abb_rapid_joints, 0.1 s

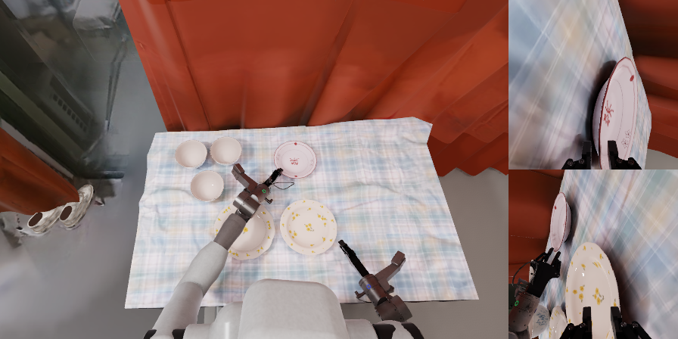R joints -58 13 24 -125 88 29 7, 282 -271 75, 86 34 -38, -27 -35 -90, 20. L joints -27 1 37 -66 -101 6 24, 594 -69 35, 72 -53 -44, 30 -33 89, 17. Camera 59 51 1141, 45 -1 -90, -2 -100 0
T_ROB_R: MoveAbsJ [-57.7,12.7,23.7,-125.0,88.1,28.6,6.5], vmax, fine, tool0;
T_ROB_R: g_MoveTo 19.6;
T_ROB_L: MoveAbsJ [-27.0,1.3,37.2,-65.9,-101.3,6.5,23.6], vmax, fine, tool0;
T_ROB_L: g_MoveTo 16.9;

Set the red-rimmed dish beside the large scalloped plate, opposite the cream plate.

T_ROB_R: g_MoveTo 20.1;
T_ROB_L: MoveAbsJ [-30.3,-0.3,39.8,-60.1,-103.1,5.1,21.3], vmax, fine, tool0;
T_ROB_L: g_MoveTo 15.4;
